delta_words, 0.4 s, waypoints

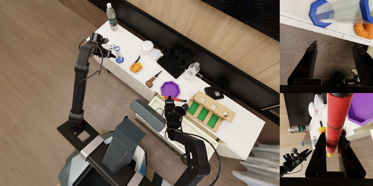R 183 826 252, 8 40 91, 13 91 -40, 15. L -202 882 583, 52 83 20, 83 -44 -34, 55. Camera 1140, 0 94 33, 100 0 0

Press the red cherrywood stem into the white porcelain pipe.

R tipaway 0 close 15 L left 83 down 27 away 83 tipaway 20 cw 13 tipleft 5 open 1
